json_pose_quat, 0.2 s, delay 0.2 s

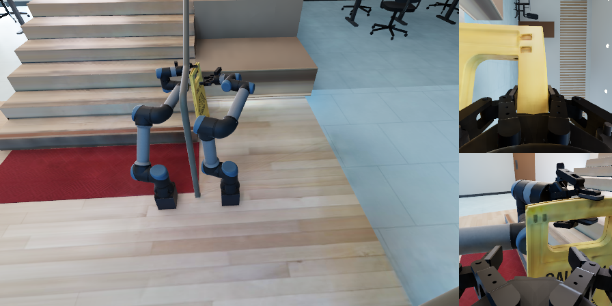R 551 -78 763, 36 91 -21, 92 -38 -4, 85. L 679 -27 792, 19 -98 0, -1 -1 100, 34. Camera -1159 -170 1700, 70 -5 -71, -7 -100 0
{"right": {"position": [0.551, -0.078, 0.763], "rotation": [0.361, -0.654, -0.423, -0.512], "gripper": 0.085}, "left": {"position": [0.679, -0.027, 0.792], "rotation": [0.702, 0.706, 0.064, 0.068], "gripper": 0.034}}

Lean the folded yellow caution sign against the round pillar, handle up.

{"right": {"position": [0.575, -0.034, 0.752], "rotation": [0.394, -0.625, -0.461, -0.491], "gripper": 0.070}, "left": {"position": [0.679, -0.026, 0.792], "gripper": 0.000}}
